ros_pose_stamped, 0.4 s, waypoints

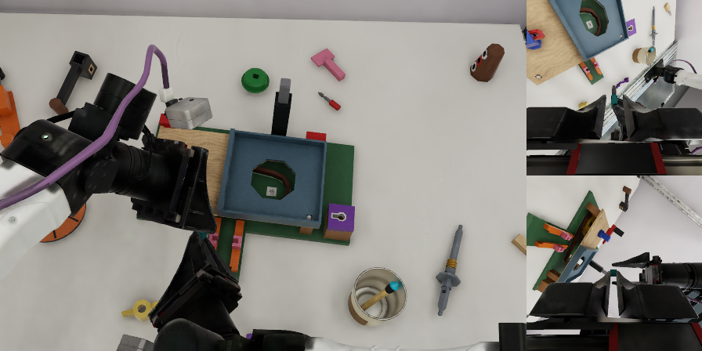R 220 79 180, 81 42 -41, 12 56 82, 13. L 255 75 192, 14 -64 -76, -41 -73 54, 35. Camera -12 22 863, 44 -4 -90, -1 -100 4
right_pose: {position: {x: 0.2201, y: 0.0785, z: 0.1800}, orientation: {x: 0.262, y: 0.797, z: 0.388, w: 0.382}}
right_gripper: {position: 0.0125}
left_pose: {position: {x: 0.2545, y: 0.0751, z: 0.1917}, orientation: {x: 0.920, y: -0.176, z: 0.137, w: 0.322}}
left_gripper: {position: 0.0348}

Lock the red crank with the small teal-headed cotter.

right_pose: {position: {x: 0.2205, y: 0.0797, z: 0.1822}, orientation: {x: 0.265, y: 0.793, z: 0.394, w: 0.382}}
right_gripper: {position: 0.0000}
left_pose: {position: {x: 0.2550, y: 0.0756, z: 0.1944}, orientation: {x: 0.919, y: -0.177, z: 0.141, w: 0.323}}
left_gripper: {position: 0.0346}
